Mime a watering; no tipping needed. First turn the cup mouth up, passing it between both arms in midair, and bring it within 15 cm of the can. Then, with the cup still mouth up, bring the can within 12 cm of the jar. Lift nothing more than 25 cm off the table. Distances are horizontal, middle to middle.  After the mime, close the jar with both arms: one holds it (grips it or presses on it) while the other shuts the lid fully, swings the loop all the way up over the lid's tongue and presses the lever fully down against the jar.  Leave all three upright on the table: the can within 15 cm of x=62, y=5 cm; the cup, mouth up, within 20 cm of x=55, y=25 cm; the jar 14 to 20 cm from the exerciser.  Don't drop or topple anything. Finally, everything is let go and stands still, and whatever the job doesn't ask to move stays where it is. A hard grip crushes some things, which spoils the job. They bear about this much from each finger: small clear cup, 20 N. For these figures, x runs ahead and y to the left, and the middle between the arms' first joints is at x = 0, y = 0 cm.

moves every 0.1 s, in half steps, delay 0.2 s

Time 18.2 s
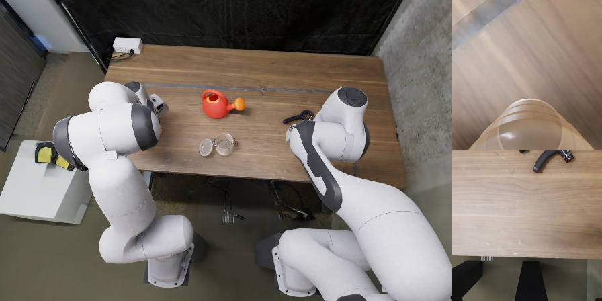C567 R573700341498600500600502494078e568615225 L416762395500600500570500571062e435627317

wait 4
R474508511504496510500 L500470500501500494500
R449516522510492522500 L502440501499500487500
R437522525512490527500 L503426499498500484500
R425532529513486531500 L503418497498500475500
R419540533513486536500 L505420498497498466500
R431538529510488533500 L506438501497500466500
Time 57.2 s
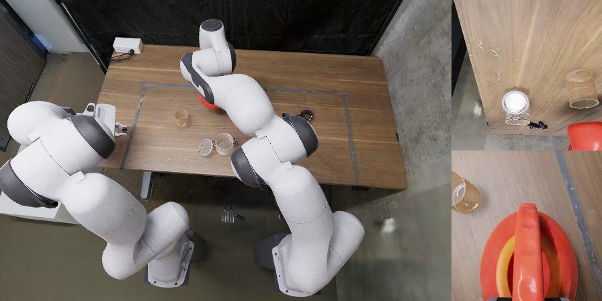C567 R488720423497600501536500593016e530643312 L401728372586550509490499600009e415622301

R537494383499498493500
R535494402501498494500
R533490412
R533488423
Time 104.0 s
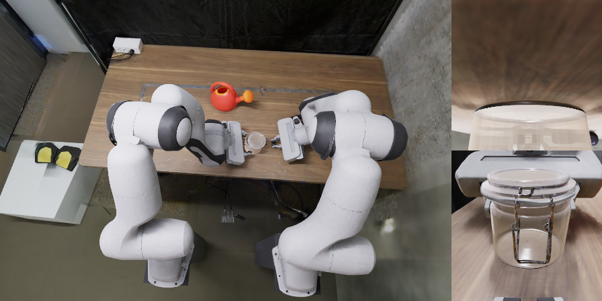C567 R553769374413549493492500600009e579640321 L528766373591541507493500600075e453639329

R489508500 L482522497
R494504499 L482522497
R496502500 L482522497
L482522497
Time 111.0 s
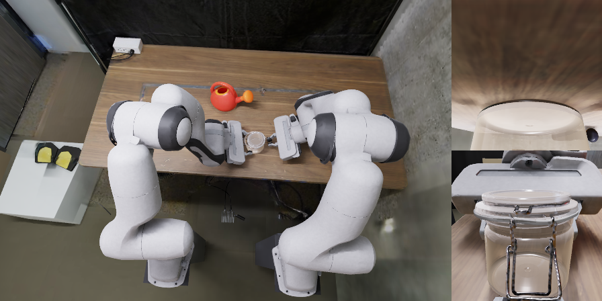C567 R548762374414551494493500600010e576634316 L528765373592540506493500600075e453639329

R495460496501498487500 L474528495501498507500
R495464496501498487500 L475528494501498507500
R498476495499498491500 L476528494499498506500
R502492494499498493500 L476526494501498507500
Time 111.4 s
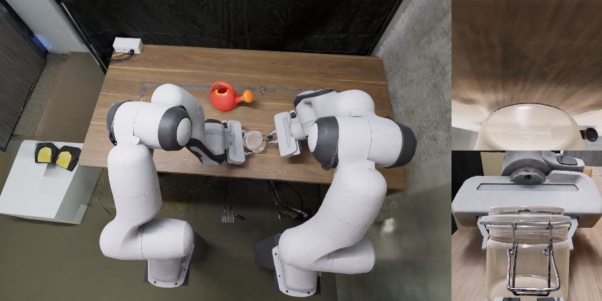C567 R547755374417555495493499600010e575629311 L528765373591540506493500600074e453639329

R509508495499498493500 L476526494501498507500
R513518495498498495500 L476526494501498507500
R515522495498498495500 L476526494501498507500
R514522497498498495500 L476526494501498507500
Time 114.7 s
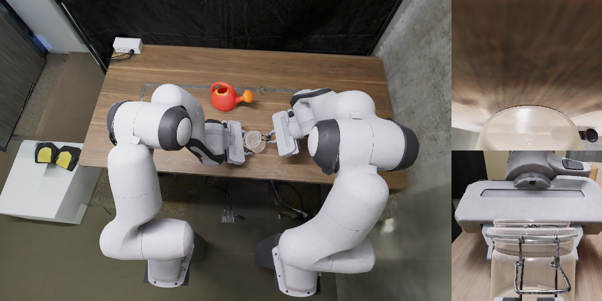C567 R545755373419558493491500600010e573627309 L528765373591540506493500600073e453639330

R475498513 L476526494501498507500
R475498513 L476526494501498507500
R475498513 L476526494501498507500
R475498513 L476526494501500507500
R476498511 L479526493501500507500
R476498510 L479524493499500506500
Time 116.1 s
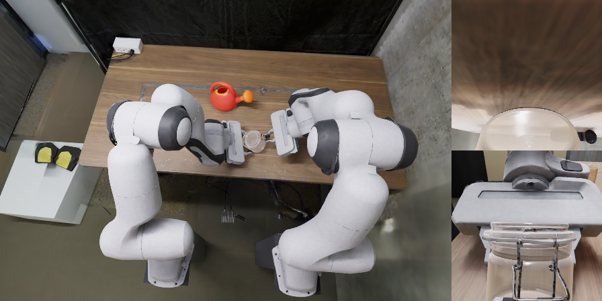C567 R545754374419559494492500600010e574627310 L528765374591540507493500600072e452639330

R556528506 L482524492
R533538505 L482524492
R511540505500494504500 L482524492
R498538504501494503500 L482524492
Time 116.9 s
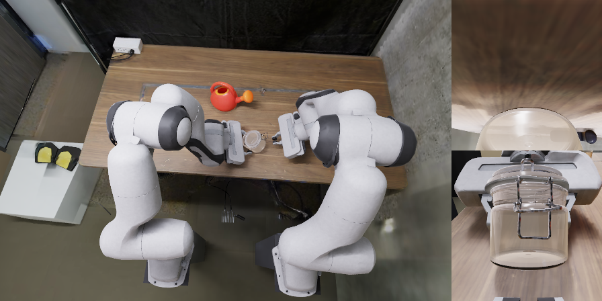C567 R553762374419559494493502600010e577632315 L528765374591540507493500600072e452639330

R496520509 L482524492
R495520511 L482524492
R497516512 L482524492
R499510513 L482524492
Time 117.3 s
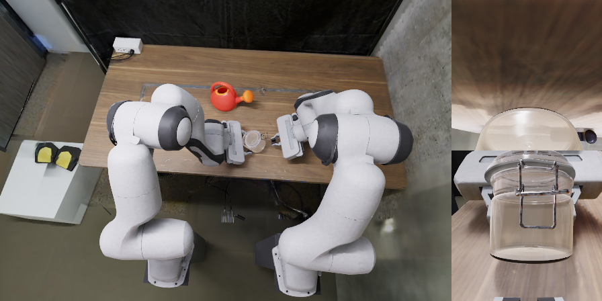C567 R552765374419559492492502600010e577634316 L528765374591540507493500600072e452639330

R499506513 L482524492
R499504513 L482524492
R499502513 L482524492
R500502511 L482524492
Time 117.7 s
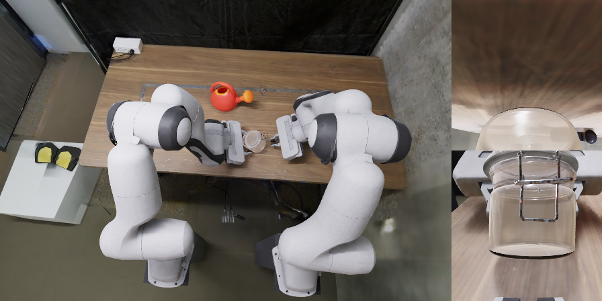C567 R552766374419559492492502600010e577635317 L528765374591540507493500600072e452639330

R500502511 L482524492
R499504506 L482524492
R499502506 L482524492
R500502504 L482524492
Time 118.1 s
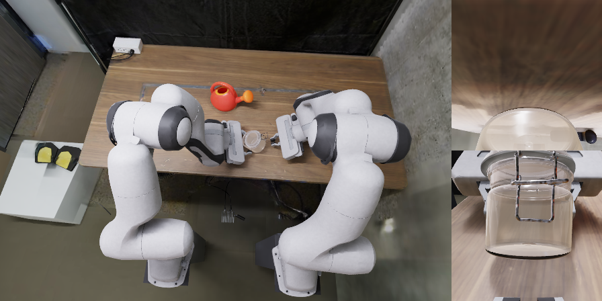C567 R552766375419558493491500600010e577635317 L528765374591540507493500600072e452639330

R500502504 L482524492
R500502504 L482524492
R500502504 L482524492
R500502504 L482524492
L482524492
L482524492
L482524492
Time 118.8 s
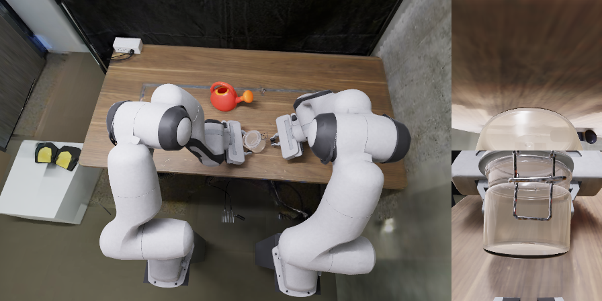C567 R552766375419558494492500600010e577635318 L528765374591540507493500600072e452639330

L482524492
L482524492
L482524492
R513470501499496497500 L482524492
R526444500500494496500 L482524492
R538416499499490493500 L482524492
R532420492498490495500 L482524492
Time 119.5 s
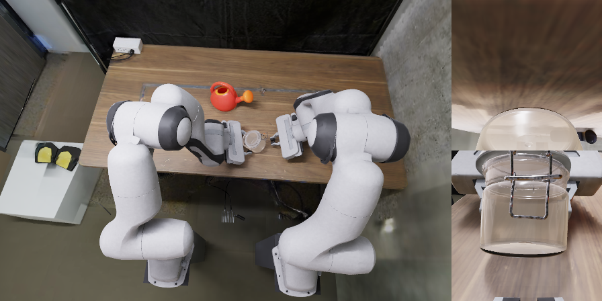C567 R553766376419558494492498600010e577635317 L528765374591540507493500600072e452639330

R523404488495494491500 L482524492
R512402483496496490500 L482524492
R506404476494496489500 L482524492
R503410468494496489500 L482524492
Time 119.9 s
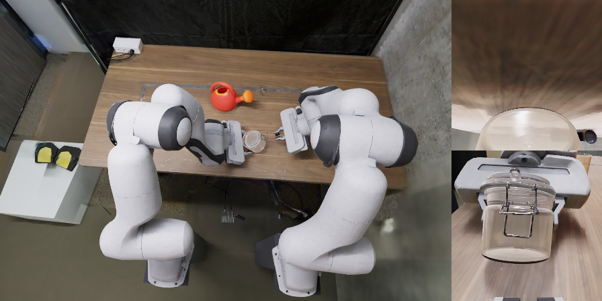C567 R557756379421561494489496599010e577630312 L528765374591540507493500600072e452639330

R500426465493496491500 L482524492
R499450462492496492500 L485522494500500520500
R498468464492496494500 L490520493499500532500
R500482465492496494500 L494518493498500545500
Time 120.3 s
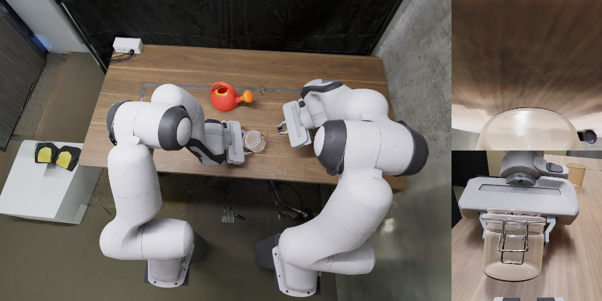C567 R557746380423563494489495599010e576625307 L528766374591541507493500600072e454639329

R499486467491498496500 L503502499500500546500
R500486470491498496500 L503486508502498546500
R500500500500500500500 L500500500500500500500
R500500500 L500500500500500500500
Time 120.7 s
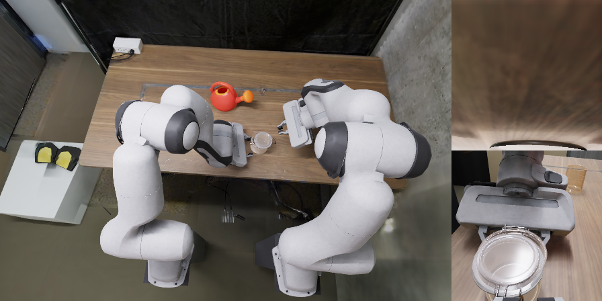C567 R557746379423563494489496599010e576624305 L530771372580560504494501600069e458639328

L484504502
L475506509
L476500511
L477498514
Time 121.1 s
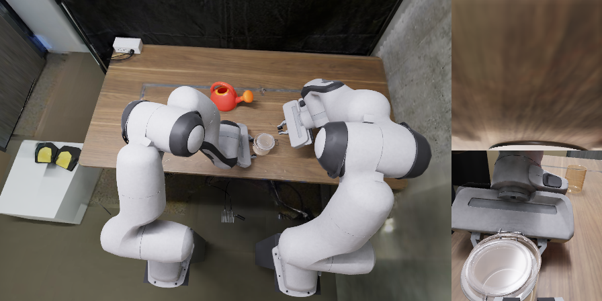C567 R557746379423563494489495599010e576624305 L533771370580560502495503600069e461639328

L477498514
L477498514504498502509
L477498514504498502509
L477498514504498502505
L477498514
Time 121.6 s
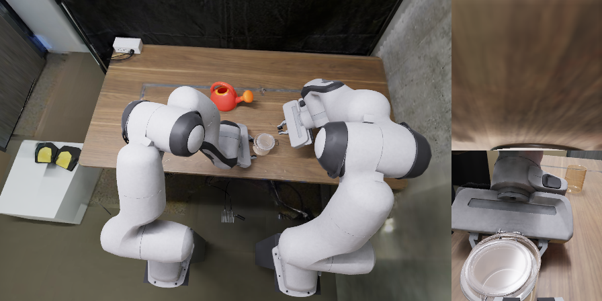C567 R557746379423563494489495599010e576624305 L533771370580560502495503600078e461639328

L477498514
L477498512
R472496484496500498500 L479488508506496492500
R448490469494502498500 L482476506508496482500
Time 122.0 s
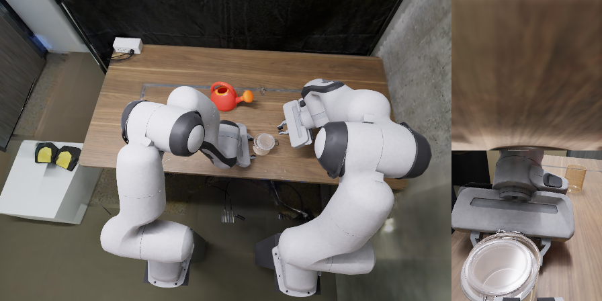C567 R557746379423563494489496599010e576624305 L532771371580560503494502600078e460639328

R438488461493504497500 L487472501508496477500
R435494453492504494500 L484466496505492472500
R441494451492506494500 L484464491506492470500
R457490458493506495500 L488466488506492475500
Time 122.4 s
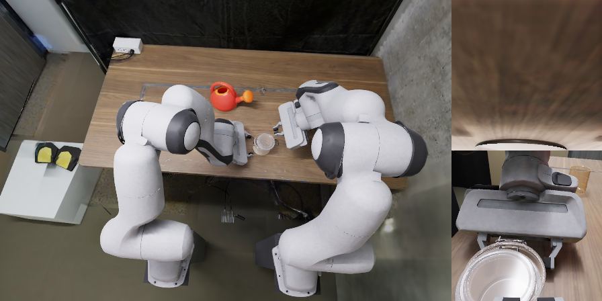C567 R550747377423563493488497599010e573624305 L529769374585553505494500600078e457639329

R475498468495506496500 L492472488505494483500
R489502476497506497500 L497478486502494490500
R497508481497504497500 L502482486502496494500
R498504484 L504482486502496496500
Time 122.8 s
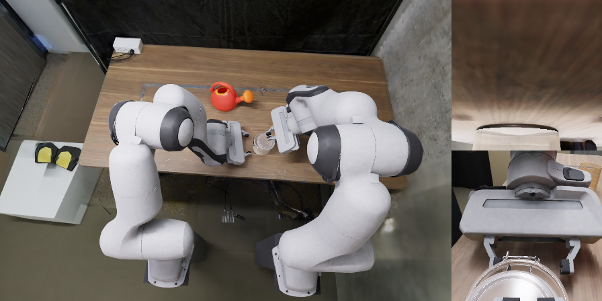C567 R544750373424564492489499599010e571623304 L527767374589545508492499600078e454639329

R497506488 L504482486502496496500
R494510489 L503482488502496496500
R493516491 L503484488502496496500
R493520491 L501484487502496496500
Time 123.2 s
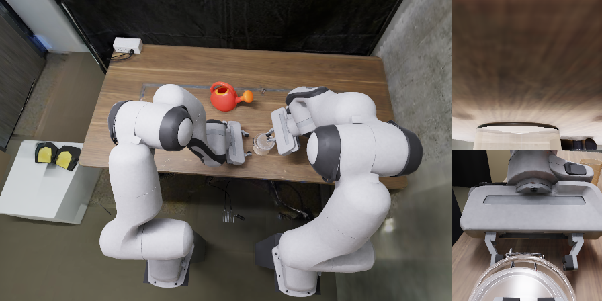C567 R545751373424565493490500600010e571623305 L527767374589545508492499600078e453639330

R493522491 L501484487502496496500
R495518491 L501484487502496496500
R496518490 L501484487502496496500
R496518490 L501484487502496496500
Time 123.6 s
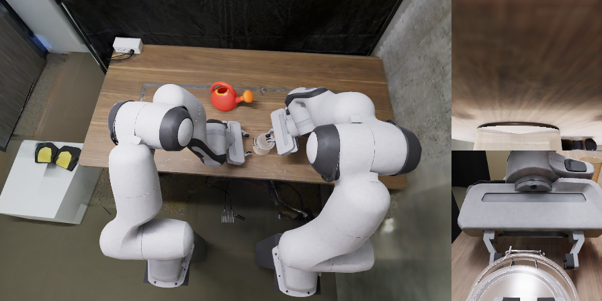C567 R544752373424565493491500600010e571624305 L527767374589545508492499600078e453639329

R496518490 L501484487
R496518490 L499484491
R496518490 L497488497
R496518490 L498490499
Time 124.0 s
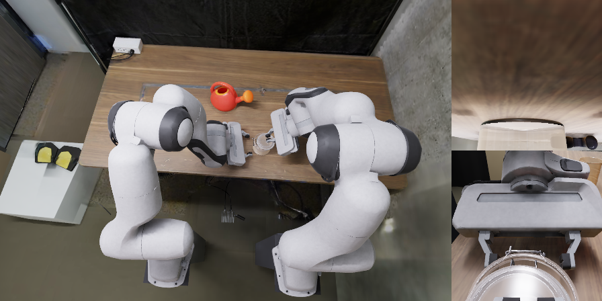C567 R544752373424565493491500600010e571624305 L528766372590543509491498600078e453638329

R496518490 L497494501
R496518490 L498496499
R496518490 L498496499
R496518490 L498496499
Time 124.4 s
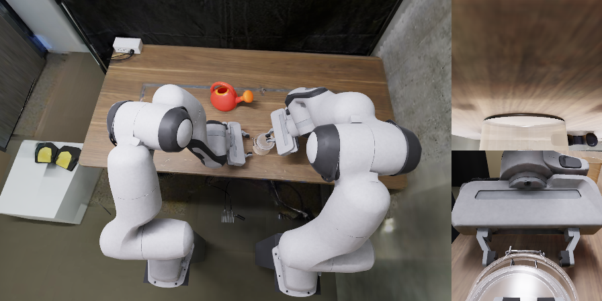C567 R544752373424565493491500600010e571624305 L528765372590543509490498600078e453638328

R496518490 L500496500
R496518490 L500496500
R496518490 L500496500
R496518490 L500496500
R496518490 L500496500
R496518490 L498496499
R496518490
R496518490
R496518490
R496518490
R496518490
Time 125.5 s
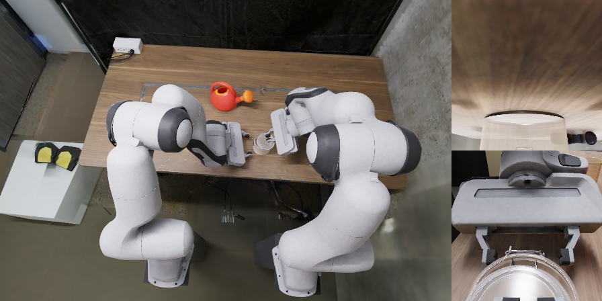C567 R544752373424565493491500600010e571624305 L528765372590543510490498600078e453637328

R496518490
R496518490
R496518490
R496518490
R496518490
R496518490
R496518490
R496518490
R496518490
R496518490 L507500499
R496518490 L512500497
R496518490 L515500495
R496518490 L510502496
R496518490 L507504499
R496518490 L503506499
R496518490 L503506499
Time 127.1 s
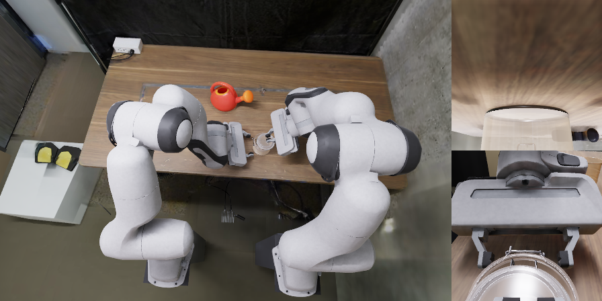C567 R544752373424565493491500600010e571624305 L529764372590542510490498599078e453637328

R496518490 L503506499
R496518490 L503506499
R496518490 L503506499
R496518490 L503506499
R496518490 L503506499
R496518490 L503506499
R496518490 L503506499
R496518490 L503506499
R496518490 L502506501
R496518490 L501504503
R496518490 L499504502
R496518490 L498502504
R496518490 L498502504
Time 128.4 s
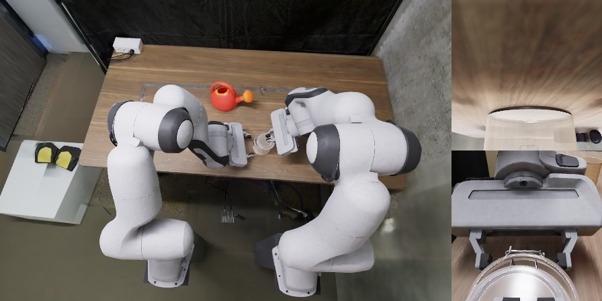C567 R544752373424565493491500600010e571624305 L529765371590543510490498600078e454637328

R496518490 L498502504
R496518490 L498502504
R496518490 L498502504
R496518490 L498502504
R496518490 L498502504
R496518490 L500502504
R496518490 L500502504
R496518490
R496518490
R496518490
R496518490 L516502504
R496518490 L531504504
R496518490 L541504506
R496518490 L543506505498500499500
R496518490 L541508506
R496518490 L527510507
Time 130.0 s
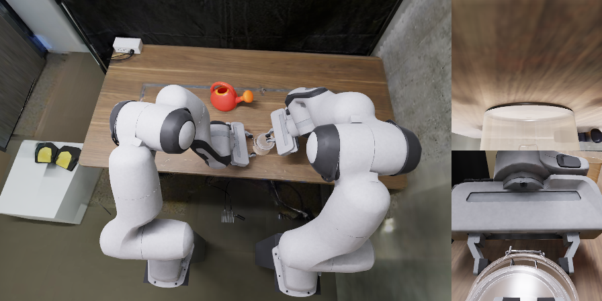C567 R544752373424565493491500600010e571624305 L533764371590543510491497600078e456638328

R496518490 L523510508
R496518490 L520510509
R496518490 L525508508494500498500
R496518490 L527506507
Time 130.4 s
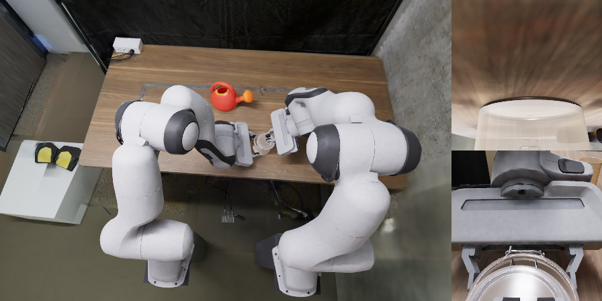C567 R544752373424565493491500600010e571624305 L536765372590543509491497600078e458639328

R496518490 L528506505
R496518490 L522506505
R496518490 L516506504
R496518490 L514506504
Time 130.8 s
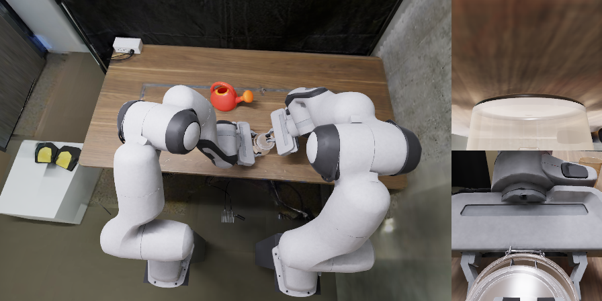C567 R544752373424565493491499600010e571624305 L538765372590543509491498600078e458640329

R496518490 L514504504
R496518490 L514504504
R496518490 L514504504
R496518490 L514504504
R496518490 L514504504
R496518490 L514504504
R496518490 L512504503
R495518487 L510504502
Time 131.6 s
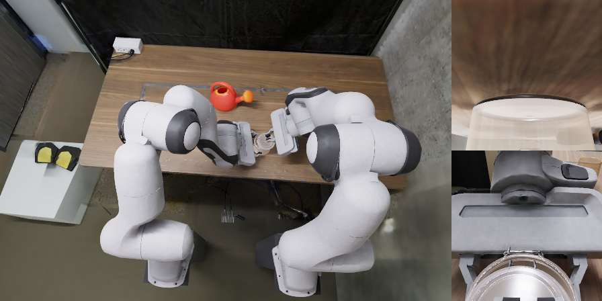C567 R544752373424565494491499600010e571624305 L539765372590543509491499600079e458640329

R495518487 L508504501
R495518487 L506502501
R495518487 L506502502
R495518487 L506502502501500498492
R495518487 L506502502501500498492
R495518487 L506502502501500498493
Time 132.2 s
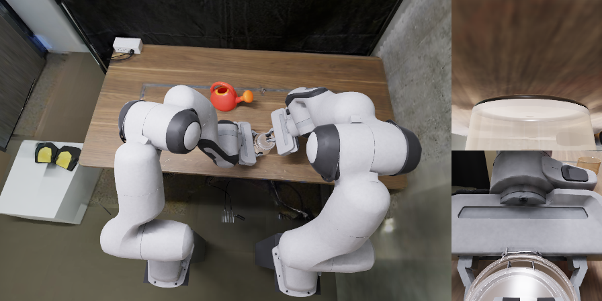C567 R545752373424565494491499600010e571624305 L539765372590543509491500600078e459640329

R495518487 L506502502
R495518487 L506502502
R495518487 L506502502
R495518487 L506502502
R495518487 L506502502
R495518487 L506502502
R493518486 L506502502
R495518487 L506502502
R495518487 L506502502
R495518487 L506502502
R514496488 L504510502
R534474491497500501500 L503518503
R547460492 L501522503
R570468493498498506500 L497522501
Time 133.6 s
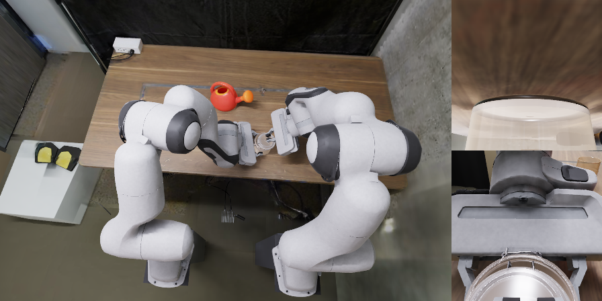C567 R545751373424565494492499600010e572624305 L540765373590543509491500600078e459640330

R587476496496498509500 L492522499
R588486496498496510500 L489522495
R587514496496496514500 L489522495
R580540497497494518500 L489522495
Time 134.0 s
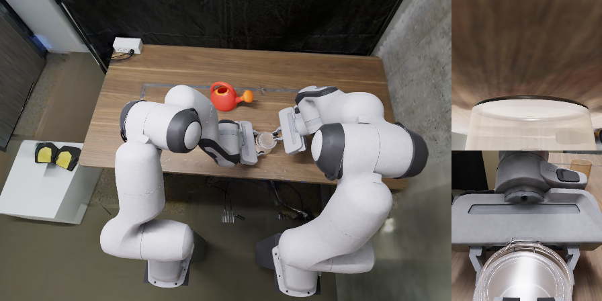C567 R556749374422562496494499600010e575624305 L541765373590542509491500600078e459641330

R564552499495492517500 L489522495
R541568500495492517500 L489522495
R520568500493492517500 L489522495
R504562500494492515500 L489522495
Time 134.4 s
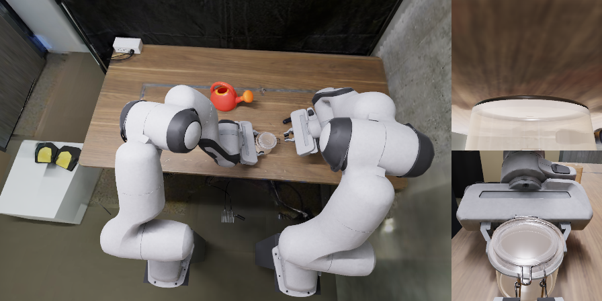C567 R566754374417556497495498600010e581629310 L541765373590542509491500600078e459641330

R497550501496492516500 L489522495
R497536503498494514500 L489522495
R499518506499496513500 L489522495
R498510506499498508500 L489522495
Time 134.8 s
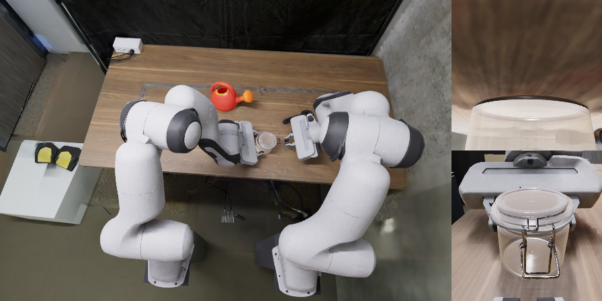C567 R567764373415551493492500600010e584637317 L541765373590542509491500600078e459641330

R494504504499500506500 L489522495
R488502503499500506500 L489522495
R486504503499500506500 L489522495
R486506503499500506500 L489522495
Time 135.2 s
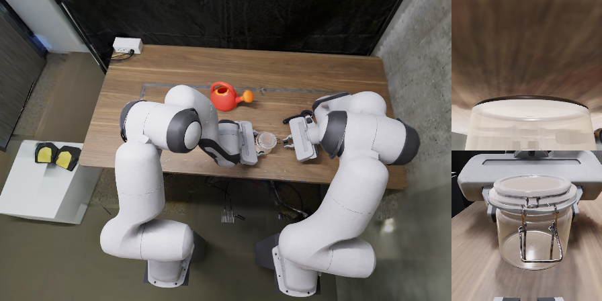C567 R566767373414550492491500600010e585640320 L541765373590542509491500600078e459641330

R488508503 L489522495
R492506503 L489522495
R496502505 L489522495
R498498506 L489522495
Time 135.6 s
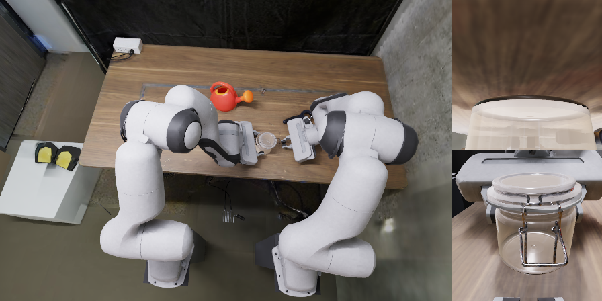C567 R564769373413549492491501600010e585641321 L541765373590542509491500600078e459641330

R499496506 L489522495
R499496506 L489522495
R500496504 L489522495
L489522495
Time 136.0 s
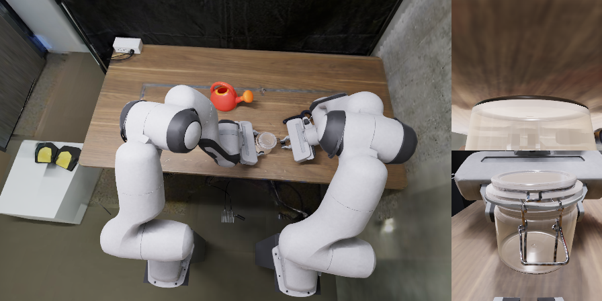C567 R564769373413548492491500600010e585641321 L541765373590542509491500600078e459641330

L489522495
L489522495
L489522495
L489522495
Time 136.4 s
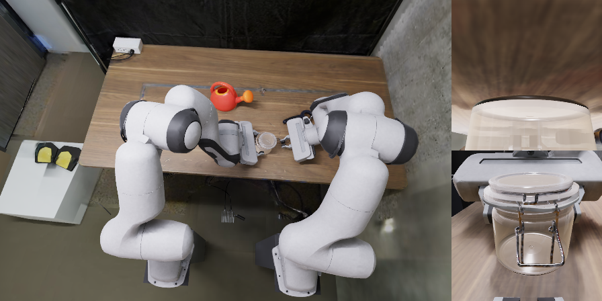C567 R564769373413548492491500600010e586641321 L541765373590542509491500600078e459641330

L489522495
L489522495
L489522495
L489522495
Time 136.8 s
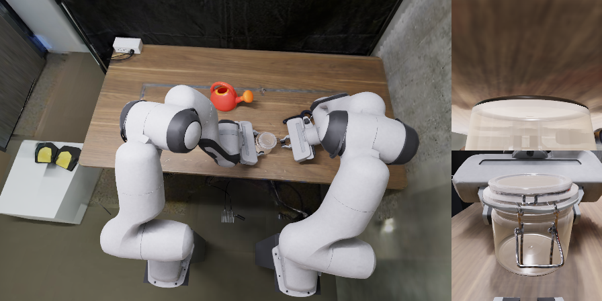C567 R564768373412547493492500600010e586641321 L541765373590542509491500600078e459641330

L489522495
R489498500 L489522495
R478496501 L489522495
R478486501 L489522495
R484478502 L489522495
R493468501 L489522495
R499458502 L489522495
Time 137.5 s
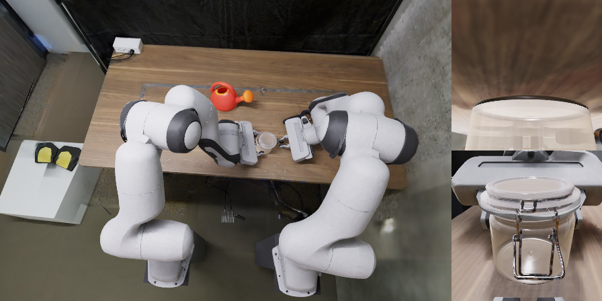C567 R561768374412546491490500600010e586641320 L541765373590542509491500600078e459641330

R497448501500502496500 L489522495
R494442498499502493500 L489522495
R491440492498502488500 L489522495
R485440485498502484500 L489522495
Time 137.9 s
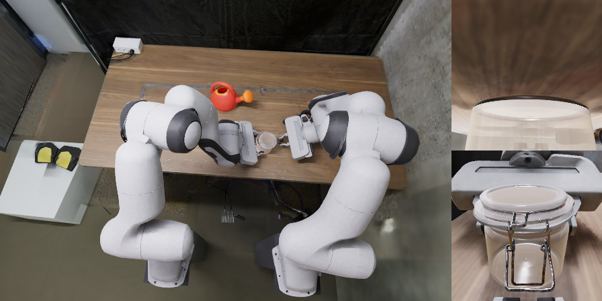C567 R562765376412547493491499600010e585639319 L541765373590542509491500600078e459641330

R485442479499500478500 L489522495
R484442476498500475500 L489522495
R488454473498498480500 L489522495
R492464473498498484500 L489522495
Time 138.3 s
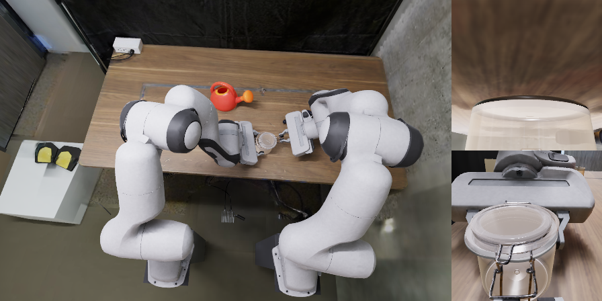C567 R560759377415552494492498600010e583635316 L541765373590542509491500600078e459641330

R497478471496498490500 L489522495
R501486472495498491500 L489522495
R502490475497498492500 L489522495
R502490475497498492500 L489522495
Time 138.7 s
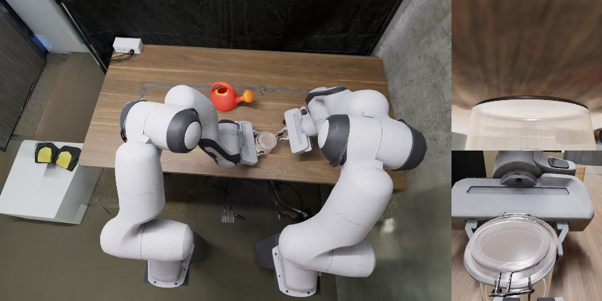C567 R559756377417555494492498600010e581631313 L541765373590542509491500600078e459641330

R501488477497498492500 L489522495
R501488477496498494500 L489522495
R501488477496498494500 L489522495
R501488477496498494500 L489522495
R501488477496498494500 L489522495
R501486477496498494500 L489522495
R500486480498500495500 L489522495
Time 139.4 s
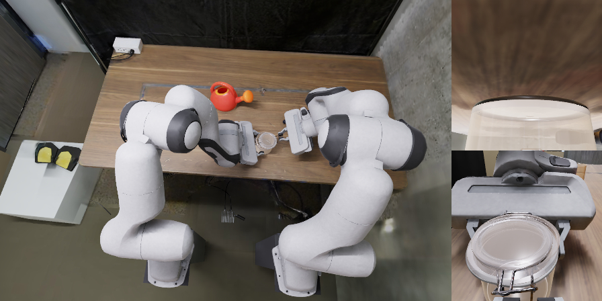C567 R559757376417556494492499600010e581631312 L541765373590542509491500600078e459641330

R499486487 L489522495
R499490491 L489522495
R499492493 L489522495
R499494493 L489522495
